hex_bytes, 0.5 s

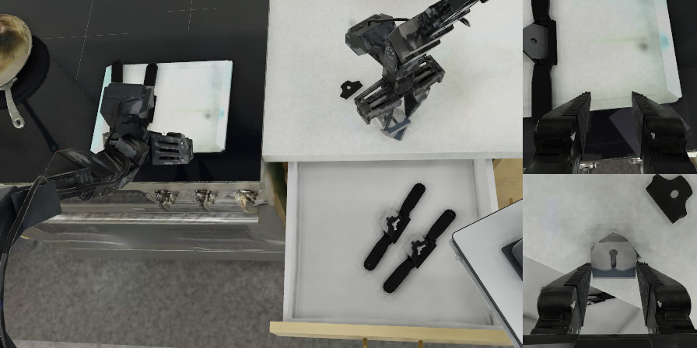R 115 817 410, 0 100 -1, 88 0 47, 44. L -292 779 386, 10 77 63, 99 0 -15, 39. Camera 850, -15 92 36, 99 16 0

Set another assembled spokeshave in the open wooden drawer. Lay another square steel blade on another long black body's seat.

80080080080080080062C88A61788F83C8C37BF655
